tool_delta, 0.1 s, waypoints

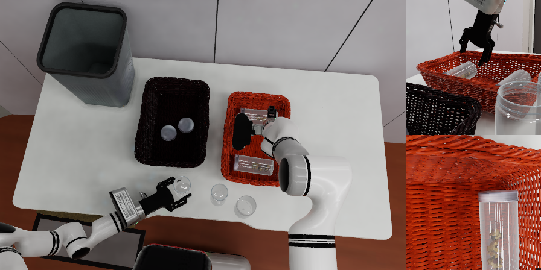R 210 1016 402, 13 87 48, 8 -50 86, 61. L -62 1033 192, 83 26 49, 50 4 -87, 50. Camera 1110, 0 94 33, 100 0 0

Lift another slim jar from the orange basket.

R500500501501501499501 L491506513498500498483
